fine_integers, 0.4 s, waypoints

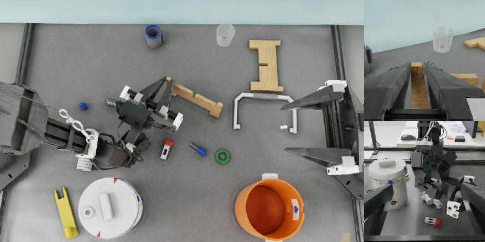R -2 -188 292, -3 100 -1, 100 3 2, 65. L 162 31 88, 89 -45 2, -45 -89 -1, 12. Camera -145 -12 810, 28 1 -96, 2 -100 0
-198,-18821,29242,-11885,-12459,-11998,6520,16215,3142,8840,19443,-4708,19783,1197

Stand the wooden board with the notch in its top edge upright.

-196,-18795,29273,-11889,-12450,-11993,6520,16312,3200,7706,19624,-4845,19792,0
